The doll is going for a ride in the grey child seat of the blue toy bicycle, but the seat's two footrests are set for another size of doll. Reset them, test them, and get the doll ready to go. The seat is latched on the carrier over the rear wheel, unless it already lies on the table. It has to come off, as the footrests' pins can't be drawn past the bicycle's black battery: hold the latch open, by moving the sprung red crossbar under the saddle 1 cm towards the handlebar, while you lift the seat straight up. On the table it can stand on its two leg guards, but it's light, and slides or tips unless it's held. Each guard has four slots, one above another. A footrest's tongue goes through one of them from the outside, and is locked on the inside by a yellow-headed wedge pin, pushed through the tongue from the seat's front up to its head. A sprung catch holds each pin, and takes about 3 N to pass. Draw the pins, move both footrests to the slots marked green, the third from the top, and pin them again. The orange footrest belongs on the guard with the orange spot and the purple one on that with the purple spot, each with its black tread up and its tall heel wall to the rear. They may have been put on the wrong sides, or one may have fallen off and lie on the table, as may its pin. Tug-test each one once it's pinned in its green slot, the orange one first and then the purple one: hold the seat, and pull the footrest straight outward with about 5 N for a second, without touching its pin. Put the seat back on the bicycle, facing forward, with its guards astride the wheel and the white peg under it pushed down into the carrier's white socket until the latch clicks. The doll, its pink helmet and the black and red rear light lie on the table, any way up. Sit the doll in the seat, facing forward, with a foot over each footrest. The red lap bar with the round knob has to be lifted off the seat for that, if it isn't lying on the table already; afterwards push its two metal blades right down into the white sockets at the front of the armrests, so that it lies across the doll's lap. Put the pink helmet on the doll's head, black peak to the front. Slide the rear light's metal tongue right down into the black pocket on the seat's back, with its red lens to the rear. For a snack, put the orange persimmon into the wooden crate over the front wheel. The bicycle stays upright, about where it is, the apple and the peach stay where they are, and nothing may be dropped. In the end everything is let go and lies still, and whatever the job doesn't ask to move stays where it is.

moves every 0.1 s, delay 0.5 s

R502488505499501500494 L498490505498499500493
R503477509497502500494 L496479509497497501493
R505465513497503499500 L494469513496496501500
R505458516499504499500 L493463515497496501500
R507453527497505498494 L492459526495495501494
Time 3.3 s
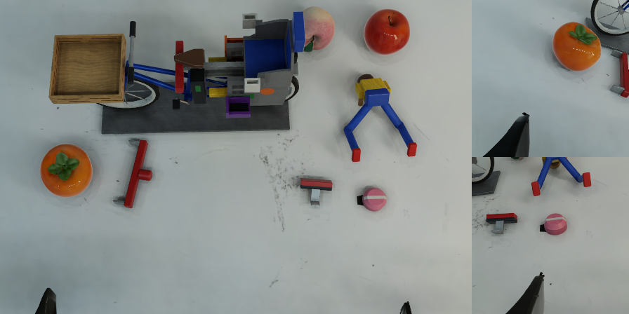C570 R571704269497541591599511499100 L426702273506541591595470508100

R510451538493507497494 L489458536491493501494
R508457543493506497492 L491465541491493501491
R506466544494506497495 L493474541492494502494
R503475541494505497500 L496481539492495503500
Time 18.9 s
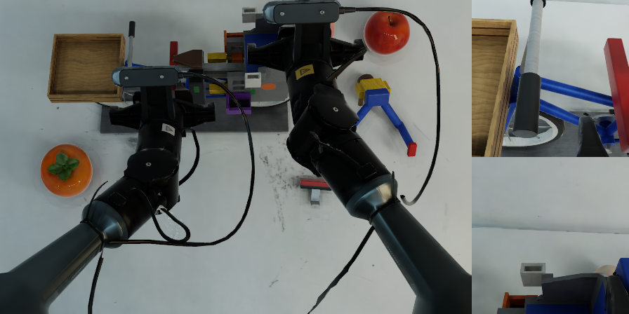C570 R521668361498544590600499503014 L475696350496556583600500504030

R500472497 L513503496500504499500
R500471497 L513503496499504499500
R500471497 L510503497499503499500
R499480497 L509499493499503500500
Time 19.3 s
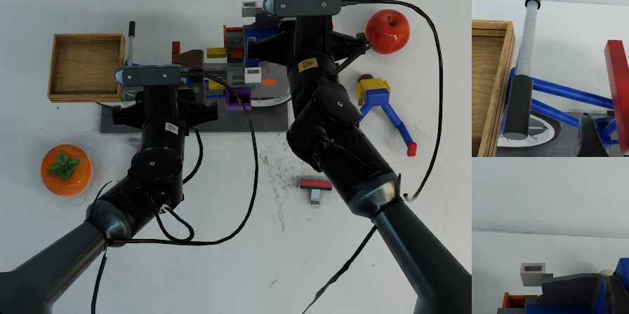C570 R522664361498544590600499503014 L476696350496556583600500504030

R499491498 L506496488
R499484498 L506491481
R499470499 L504486476
R499471499 L503487481
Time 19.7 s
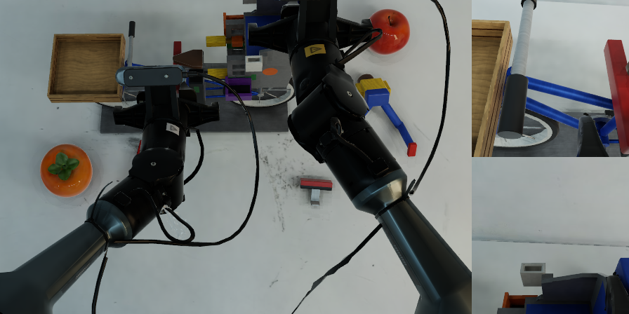C570 R522654361498543590600499503014 L477696350497556583600500503030

R495469492500495503490 L503486477499501498500
R492470487499491505490 L504485472499502497500
R492477488498492505490 L503487475499502497500
R490470483500488505490 L507486472497505495500
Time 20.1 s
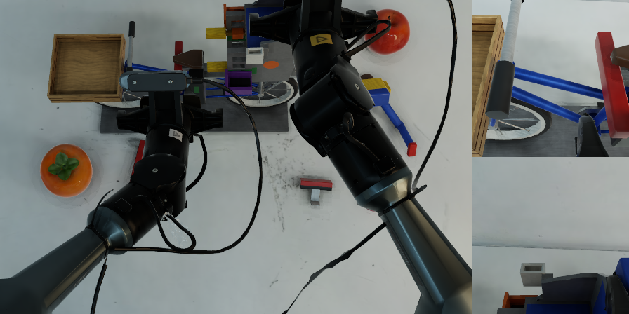C570 R522650361498543590600499502014 L478694347498557582600500502030

R488464478501485507490 L510485467495508492500
R489467480502486506490 L510488470495508492500
R488478480500485504490 L519492469495511490500
R488491481498483501490 L527497466494514489500
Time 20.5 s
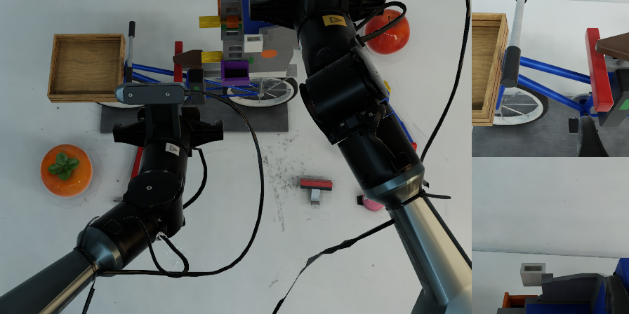C570 R521641360493544590600502507014 L479689340500557582600499501030

R490498485498485499490 L526499470495513490500
R490508487497484498490 L530502471495514490500
R490515488496484497490 L534505471494514490500
R491515489496485498490 L534505472495514491500
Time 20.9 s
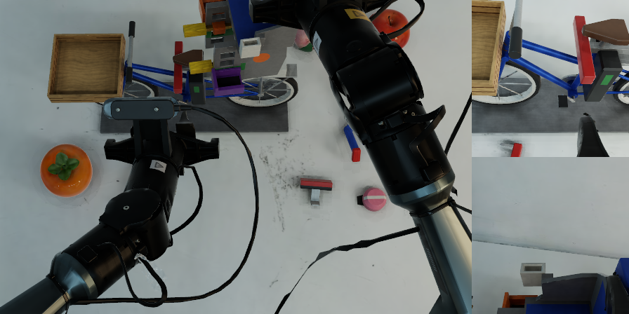C570 R518633355479544587598507520014 L479685331507560580600492497030

R491517489497484498490 L536505471495514491500
R492519488497483499490 L537505470495515490500
R493518488497484499490 L535504472496514490500
R494519489498484500490 L537503470496514489500
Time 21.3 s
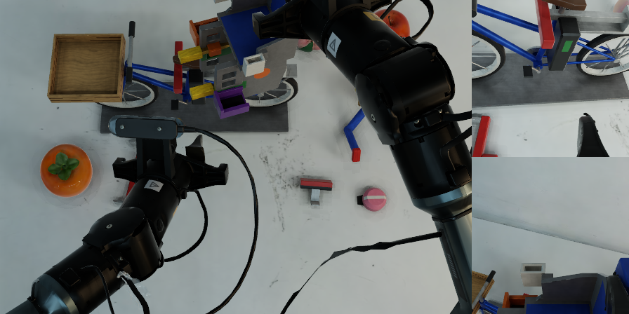C570 R515634350465548580593506537014 L487686321524564573597482484030

R495521488498483501490 L538502469497514488500
R496522487498484502490 L538501470498513488500
R497522487499484503490 L538499470498512486500
R497522487500484505490 L539498469499512486500
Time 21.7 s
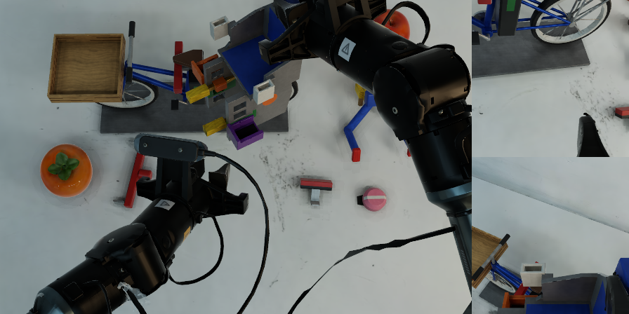C570 R514643347454554570585505552014 L496689312538567563592472473030

R498520488500484506490 L537499470499511486500
R498520488502484507490 L538500470500510485500
R499520487504484509490 L538502470500508484500
R498516488504486508490 L532503475500505486500
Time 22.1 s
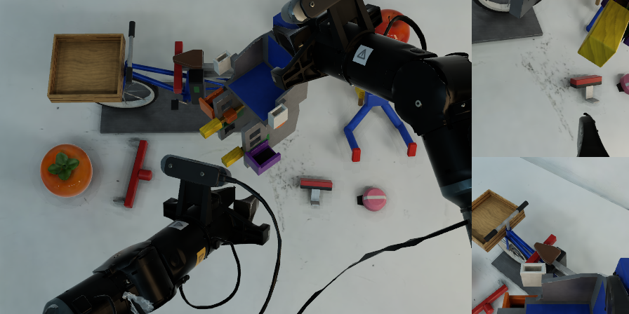C570 R515651345445557561577506564014 L505691304551566555586463464030

R494518486505484508490 L525506480503500488500
R491520484507482508490 L519509485506495490500
R483526480506478507490 L506516493508488495500
R477530479505476504490 L495522500510484500500
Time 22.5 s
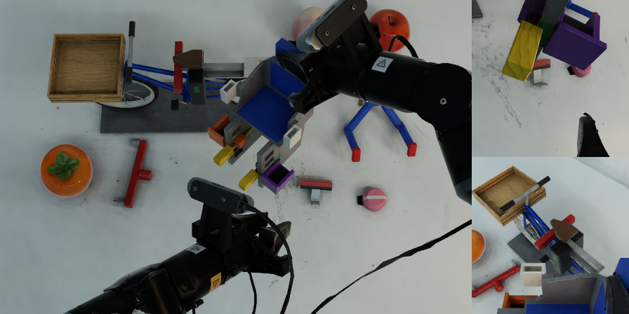C570 R516661341433554551564508576014 L518691293568558546574450455030

R473533478503476503490 L482526505511482507500
R473533476502476502490 L474528508511481511500
R478534480500483502490 L470527507510483514500
R483534485498488503490 L468526506510484516500
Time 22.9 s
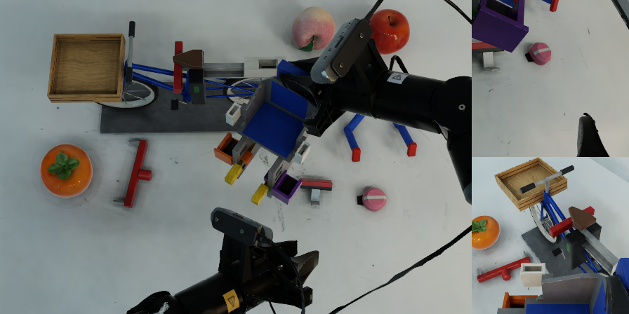C570 R516668338423547543550503586014 L525695285574549547568442454030

R488522489497493504490 L475518505507489512500
R490519492497496504490 L476516504506490513500
R491516493498497504490 L478515503506491513500
R492516494498498504490 L478515502506492514500
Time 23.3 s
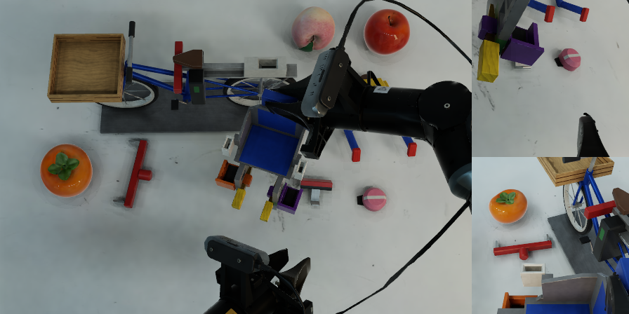C570 R511679334417548530533497594014 L521702286562548562578451461030

R492511495497498504490 L483510502505494509500
R492508495497497504490 L486509502506495510500
R492508494497497503490 L488509502507495511500
R492508494497497503490 L488510502507495513500
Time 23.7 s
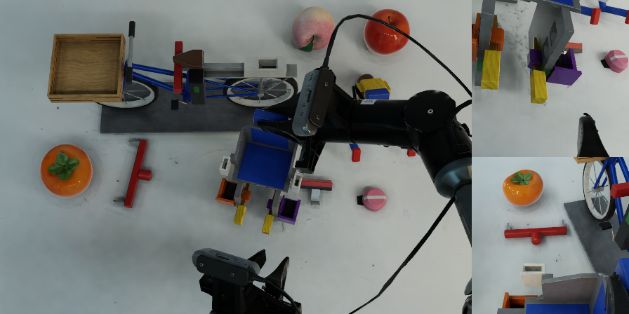C570 R510688332416549525527497596014 L514709287546551572588466468030

R493508494497497503490 L490507503506495510500
R493508494497497503490 L494505503506496510500
R493507494498497503490 L495504503507496510500
R495506494498497502490 L496505503508496512500
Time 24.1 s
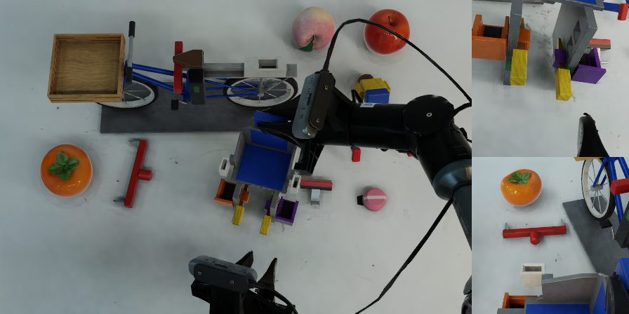C570 R510688332416548525528497596014 L510712287539552576592475470030

R496506494498498500490 L496504503507497510500
R497506495 L496501503506497507500
R498505495 L496499502504498504500
R499505496 L497498502503498502500
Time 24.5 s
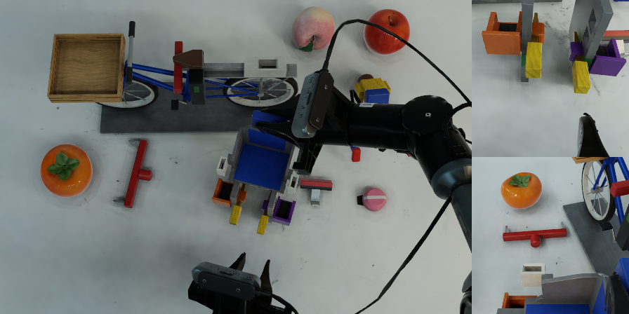C570 R509689332415546525528498596014 L508716287530552580595488472030

R500504497 L497497501502498501500
R500504497 L497497501502498501500
R500504497 L497497501502498501500
R500504498 L498498501
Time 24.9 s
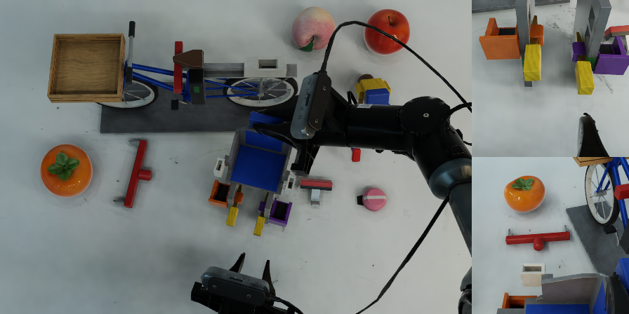C570 R508689332414545524527499596014 L508718288524550583596498473030

R500503498
R500503498
R500503498
R500503498
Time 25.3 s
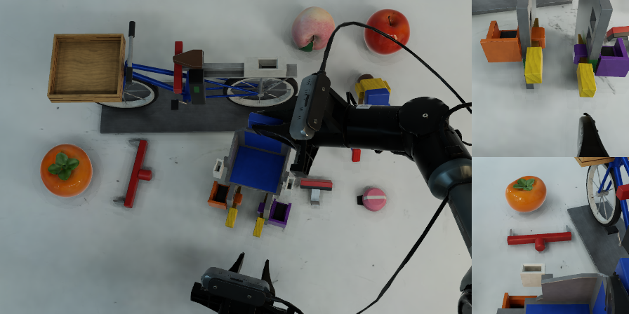C570 R508689331414545524526499596014 L507717288523549584597499474030

R500502499 L501502507501501500500
R500502499 L501505514
R500502498 L501507520501501499500
R500502498 L502507523
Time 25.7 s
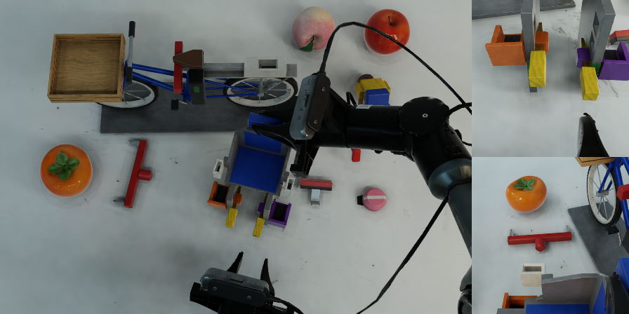C570 R508689331414545524526499596014 L507717288522549585597499475030

R500503499 L504508521500502498500
R500502499 L505508518500502498500
R500502498 L504506512
R500503498 L504506510
R500502499 L504506510
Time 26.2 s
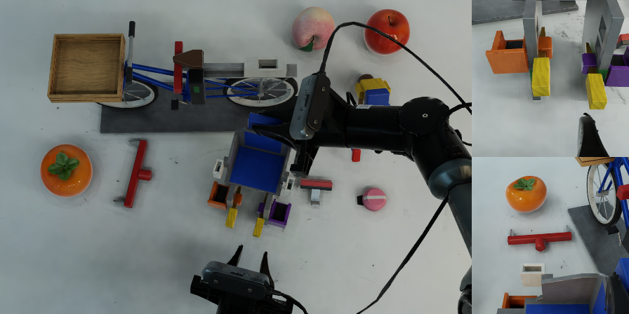C570 R508689331414545524526499596014 L507719293522547586597501475030

R500502499 L504506510
R500502498 L503506509
R500502499 L503505509
R500502499 L503505509
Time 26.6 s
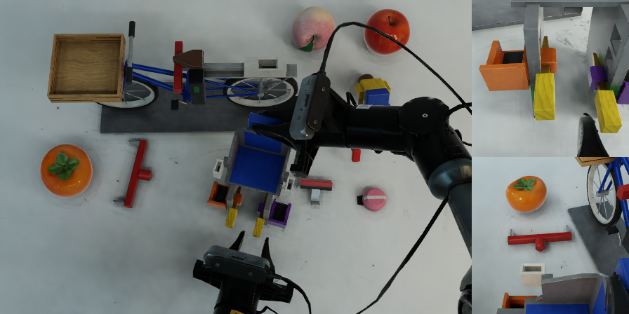C570 R508689331414545524526499596014 L508721297523546586597500474030

R500502499 L503505508
R500502499 L503504505
R500502499 L502503503
R500502499 L501502502
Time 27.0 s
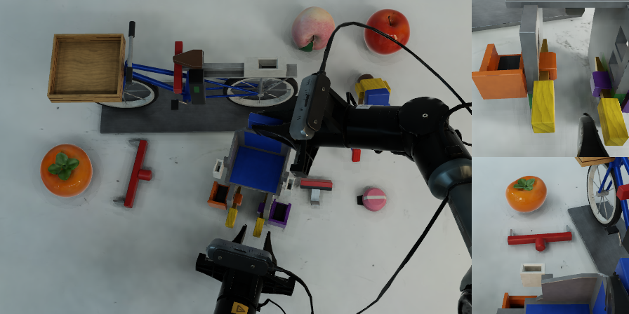C570 R508689331414545524526499596014 L509722300523546586597500474030

R500502499 L501502502
R500502499 L501502501
R500502499 L501502501
R500502499
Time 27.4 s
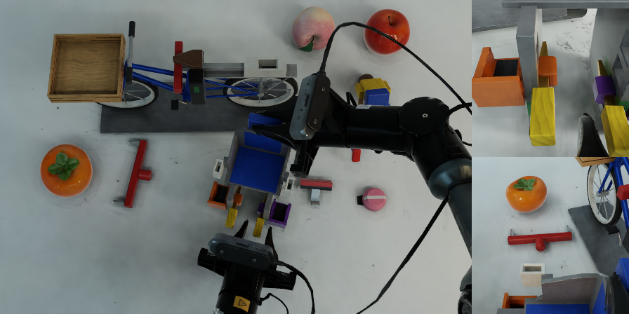C570 R508689331414545524526499596014 L509723301523546586597500474030

R500502499
R500502499
R500502499
R500502499
R500502499 L500500500500500500470
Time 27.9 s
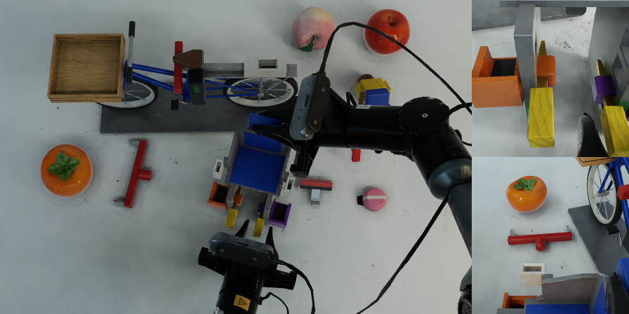C570 R508689331414545524526499596014 L510723302524547585596499473030

R500502499 L500500500500500500470
R500502499 L500500500500500500483
R500502499 L500500500500500500489
R500502499 L500500500500500500489
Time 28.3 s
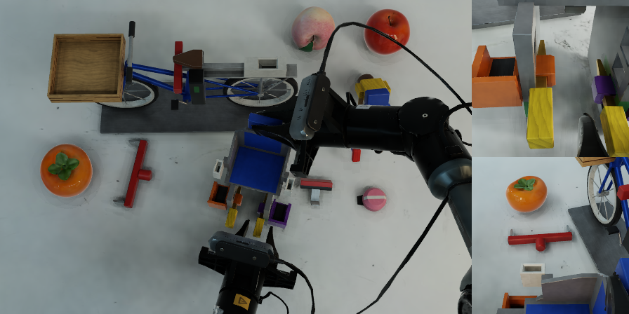C570 R508689331414545524526499596014 L510724302524547585596499473030

R500502499 L500500500500500500489
R500502499
R500502499
R500502499
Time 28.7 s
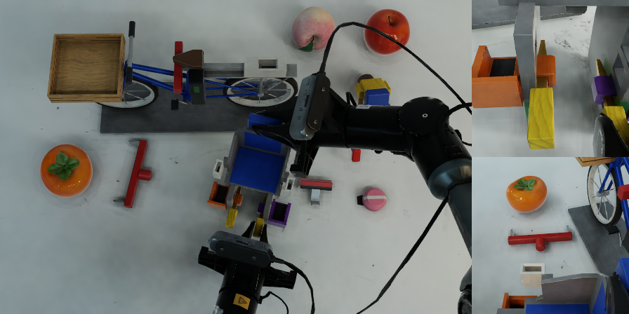C570 R508689331414545524526499596014 L510724302524547585596499473011

R500502499
R500502499
R500502499
R500502499
R500502499
R500502499 L498500490
R500502499 L496500481
R500502499 L493501474
L492501469
R501502502 L492501467
R502502503 L492501467
R502502503 L493500477
R502502503 L495501484497506501490
R501502503 L496501488496512502490
R502502503 L495504488493517503490
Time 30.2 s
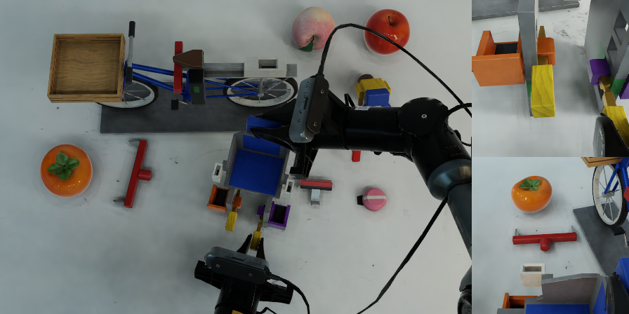C570 R507689330413545522525500597014 L508724295524546585596499473011

R502502503 L496507488493518504490
R502502503 L496505492495513503490
R502502503 L498506495497507501490
R502502503 L498506498
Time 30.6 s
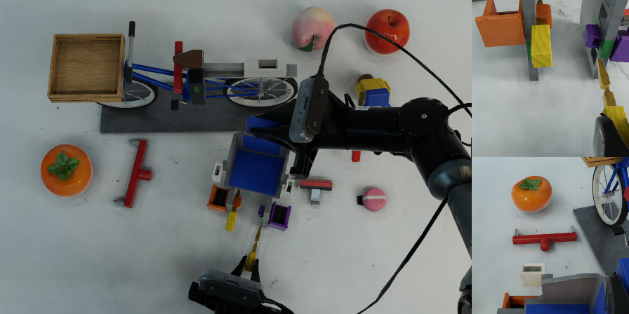C570 R507689330413545522524500597014 L506725287528549582595500468011

R502502503 L498507499
R502502503 L497509500
R501502503 L496511500
R501502503 L495510501
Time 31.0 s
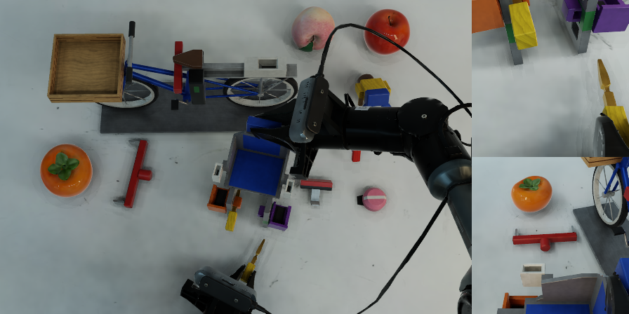C570 R507689330413545522524500597014 L506728284539556573588500453011

R502502503 L495506501
R502501503 L495502502
R502502503 L495501501
R502502503 L495501501
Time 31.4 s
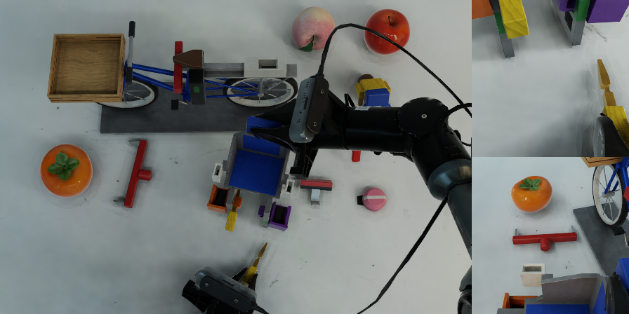C570 R507689330413545522524500597014 L506730284540557572588498452011

R502502503 L495502501
R502502503 L495501501
R502502503 L496501501
R502502503 L497501500
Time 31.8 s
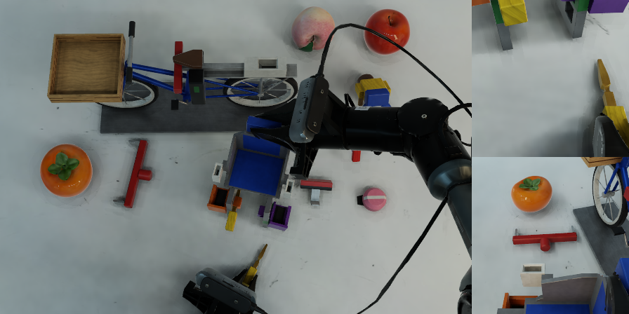C570 R507689330413545522524500597014 L506731284540556572588498452011

R502502503 L498501500
R501502503
R502502503
R502501503
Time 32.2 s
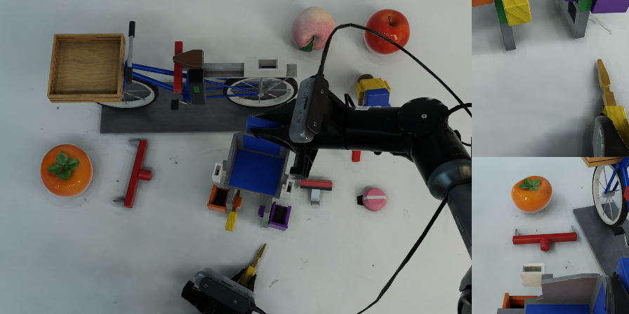C570 R507689330413545522524500597014 L506731284540556573588499452011

R501502503 L500501500500500501515
R502502503 L500501500500500501515
R502502503 L500501500500500500512
R502502503
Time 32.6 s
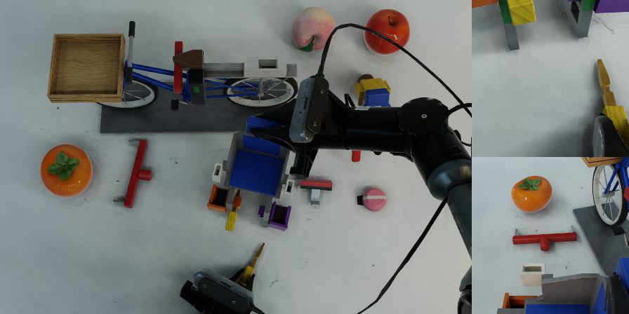C570 R507689330413545522524500597014 L505731284540556573588500453011

R502502503
R502502503
R502502503
R502502503 L497494493
R502502503 L494489487
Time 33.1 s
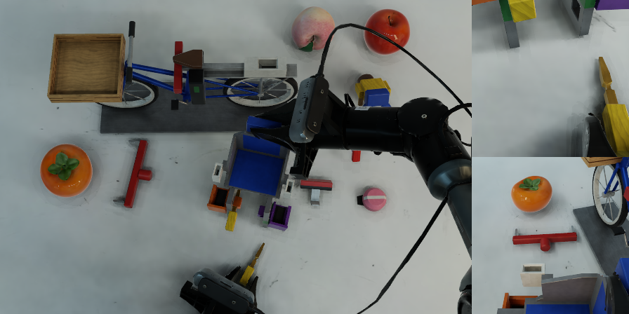C570 R507689330413545522524500597014 L505732284539556573588500453025

R502502503 L492484482
R502501503 L492481480
R501502503 L491471498504495496500
R502502503 L488461516507489492500
R502502503 L488457535509484493500
R502502503 L489457545509482495500
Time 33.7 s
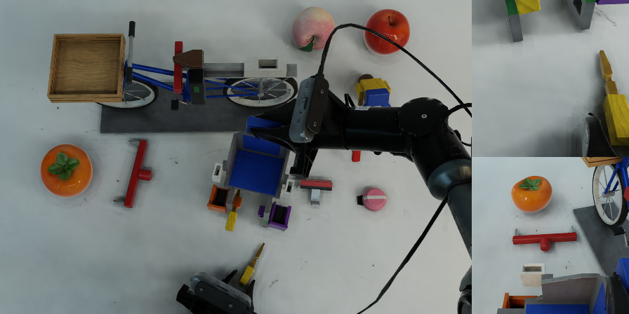C570 R507689330413545522524500597014 L503731282539557573588500453025

R501502503 L491473543506484498500
R502502503 L493487535503489500500
R502502503 L495496524501494500500
R502502503 L500502518500497500500
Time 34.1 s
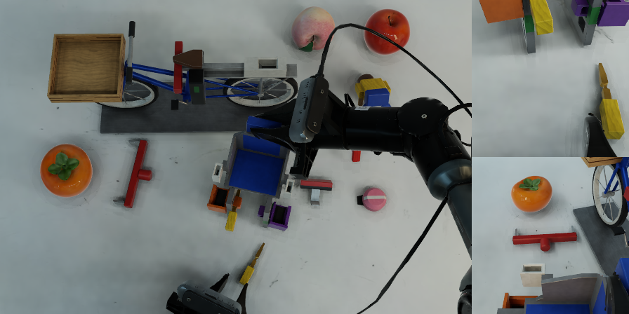C570 R507689330413545522524500597014 L500721283535551578592498460025

R502502503 L504505515
R502502503 L508505513
R502502503 L509504511
R502502503 L509503509
